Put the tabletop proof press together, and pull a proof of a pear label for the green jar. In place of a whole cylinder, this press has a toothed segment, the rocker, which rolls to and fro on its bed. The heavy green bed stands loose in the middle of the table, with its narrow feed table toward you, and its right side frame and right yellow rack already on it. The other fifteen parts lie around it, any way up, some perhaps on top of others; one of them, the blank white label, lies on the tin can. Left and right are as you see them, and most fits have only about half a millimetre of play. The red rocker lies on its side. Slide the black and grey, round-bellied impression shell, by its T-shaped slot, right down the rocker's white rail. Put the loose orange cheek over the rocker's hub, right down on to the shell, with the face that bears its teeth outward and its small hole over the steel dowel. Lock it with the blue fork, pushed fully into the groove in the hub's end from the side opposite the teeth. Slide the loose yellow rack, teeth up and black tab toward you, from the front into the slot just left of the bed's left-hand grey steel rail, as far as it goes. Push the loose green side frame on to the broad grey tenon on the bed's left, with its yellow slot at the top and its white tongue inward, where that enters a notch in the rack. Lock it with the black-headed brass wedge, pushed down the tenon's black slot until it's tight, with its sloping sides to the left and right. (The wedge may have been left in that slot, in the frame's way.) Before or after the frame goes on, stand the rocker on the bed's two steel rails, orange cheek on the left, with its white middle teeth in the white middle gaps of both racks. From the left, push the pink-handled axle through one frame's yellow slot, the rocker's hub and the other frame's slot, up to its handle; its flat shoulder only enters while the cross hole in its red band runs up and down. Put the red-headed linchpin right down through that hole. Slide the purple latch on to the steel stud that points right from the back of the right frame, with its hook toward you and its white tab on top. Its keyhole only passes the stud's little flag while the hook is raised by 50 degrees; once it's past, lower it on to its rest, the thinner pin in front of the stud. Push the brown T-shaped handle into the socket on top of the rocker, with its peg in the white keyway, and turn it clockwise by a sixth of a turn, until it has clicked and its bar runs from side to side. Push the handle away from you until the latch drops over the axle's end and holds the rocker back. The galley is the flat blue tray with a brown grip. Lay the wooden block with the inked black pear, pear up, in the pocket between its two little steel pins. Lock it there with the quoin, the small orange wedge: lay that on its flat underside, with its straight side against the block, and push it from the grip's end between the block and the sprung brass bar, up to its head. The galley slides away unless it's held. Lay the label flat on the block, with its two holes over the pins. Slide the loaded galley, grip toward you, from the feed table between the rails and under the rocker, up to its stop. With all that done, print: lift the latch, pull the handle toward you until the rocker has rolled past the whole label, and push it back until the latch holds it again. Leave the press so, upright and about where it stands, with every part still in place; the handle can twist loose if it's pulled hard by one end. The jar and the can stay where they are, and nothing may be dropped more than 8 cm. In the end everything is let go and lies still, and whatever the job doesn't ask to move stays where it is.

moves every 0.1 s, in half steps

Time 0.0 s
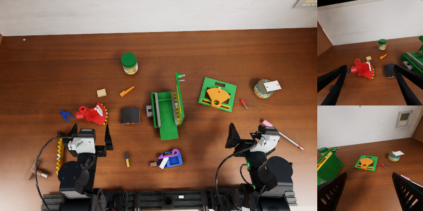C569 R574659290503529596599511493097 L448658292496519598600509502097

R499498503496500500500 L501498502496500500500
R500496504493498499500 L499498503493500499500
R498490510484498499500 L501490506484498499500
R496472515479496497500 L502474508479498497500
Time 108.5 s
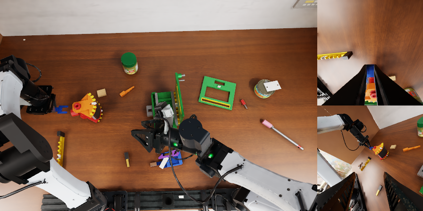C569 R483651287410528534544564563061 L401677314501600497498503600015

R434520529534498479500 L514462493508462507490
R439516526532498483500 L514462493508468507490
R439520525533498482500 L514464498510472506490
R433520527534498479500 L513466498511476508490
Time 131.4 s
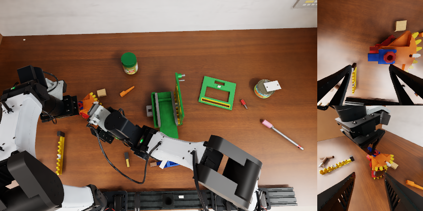C569 R444668300421542544549501587061 L418673305497598519597498522078

L471506439524512504500
L472510440529514504500
L469510435530516503500
L472512440530518503500
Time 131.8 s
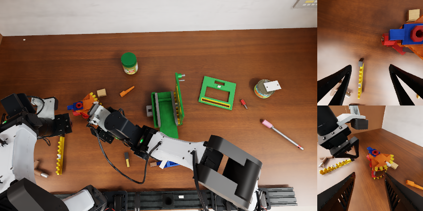C569 R444668300421542544549501587061 L411678294494595531598499521078

L479514455530518503500
L486514465526518503500
L492506477522518500500
L494504487521516501463
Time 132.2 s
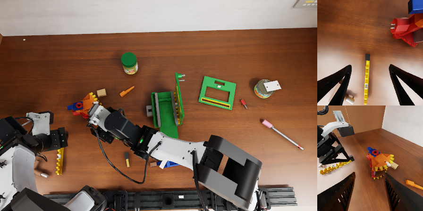C569 R444668300421542544549501587061 L407683287495591541599499517068

L496502495519512502463
L497502499516510501483
L497500499514508502500
L496498500514508502500
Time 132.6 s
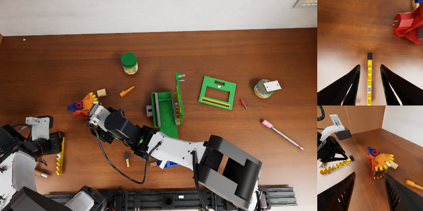C569 R444668300421542544549501587061 L406685285495589545599499513042

L499502503511506499500
L500502509511506499500
L502506513508504498500
L505506506505502497500
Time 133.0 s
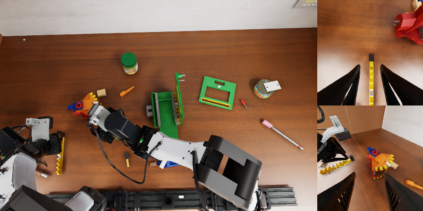C569 R444668300421542544549501587061 L405686286494587548599500512042

L506502504505502496500
L506498504505502496500
L504496505505502497500
L504496505505502497500
L504496505505502496500
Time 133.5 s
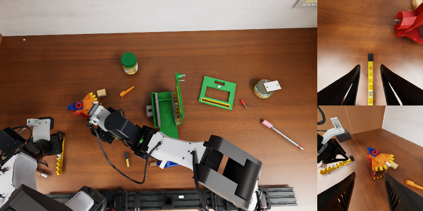C569 R444668300421542544549501587061 L405687286495587548599500512042

L503496505
L502496504
L498498501
hold
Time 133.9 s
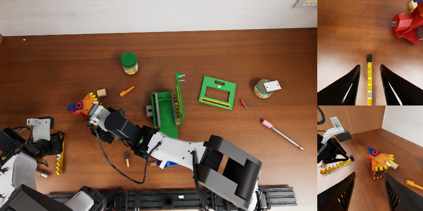C569 R444668300421542544549501587061 L406687287496587550599498511042

hold
hold
hold
L495510509
L494522516
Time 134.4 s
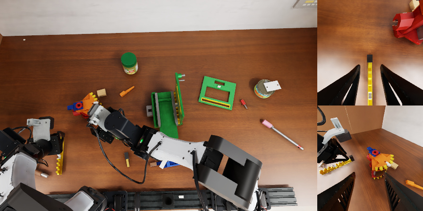C569 R444668300421542544549501587061 L405688287496586550599498511042

L496520515
L503522512
L504522514
L507526510500498500500
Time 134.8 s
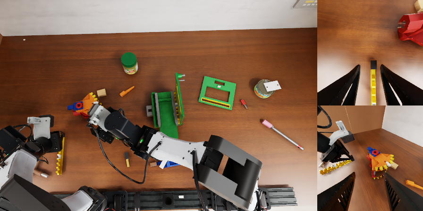C569 R444668300421542544549501587061 L403690290495585552599499510042

L510528506
L510524502
L511522504496498497500
L509522505
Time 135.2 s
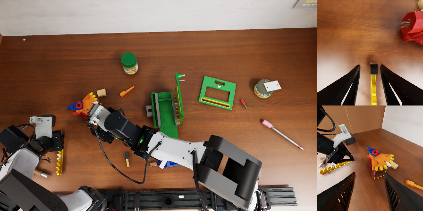C569 R444668300421542544549501587061 L403693291495585552599499510042

L509524505495498498500
L509520500495496498500
L507514497495496498500
L507510497
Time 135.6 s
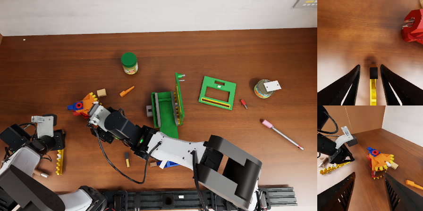C569 R444668300421542544549501587061 L404694292496585552599499510042

L507510497
L507510497
L507508497
L505508496
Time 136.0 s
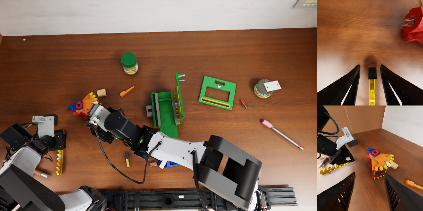C569 R444668300421542544549501587061 L404695292496586551599498511042

L503504496
hold
hold
hold
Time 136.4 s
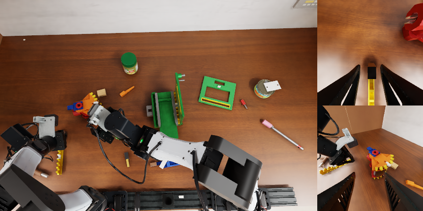C569 R444668300421542544549501587061 L405695292495586550599498512042

hold
L500500500500502500460
L500500500500502500460
L501500502500502500484
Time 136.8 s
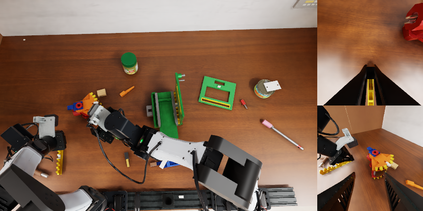C569 R444668300421542544549501587061 L405695292495586550599498512013

L501500502500500500488
L501500502500500500488
L500500500500500500488
L498498501
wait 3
R507494510 L498494501503500501490
R513486518500504500500 L496488502
R526470541500510500500 L499474503504502505490
R536454558500514500500 L502460504508504507490
R533440560504514503500 L498458505508504507490
